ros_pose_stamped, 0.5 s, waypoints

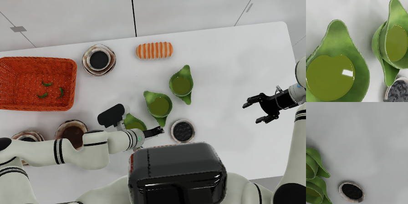R 219 -319 177, -16 59 -79, -75 -60 -30, 59. L 195 -14 89, 15 -50 -85, 25 -82 52, 21. Camera 98 12 1032, 21 -2 -98, -10 -99 0
right_pose: {position: {x: 0.2192, y: -0.3187, z: 0.1771}, orientation: {x: -0.871, y: 0.369, z: 0.199, w: 0.257}}
right_gripper: {position: 0.0591}
left_pose: {position: {x: 0.1953, y: -0.0140, z: 0.0885}, orientation: {x: 0.953, y: 0.140, z: 0.037, w: 0.267}}
left_gripper: {position: 0.0213}

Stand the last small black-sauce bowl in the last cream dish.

right_pose: {position: {x: 0.2191, y: -0.3187, z: 0.1770}, orientation: {x: -0.870, y: 0.369, z: 0.199, w: 0.257}}
right_gripper: {position: 0.0595}
left_pose: {position: {x: 0.1869, y: -0.0620, z: 0.0722}, orientation: {x: 0.936, y: 0.127, z: 0.043, w: 0.324}}
left_gripper: {position: 0.0221}
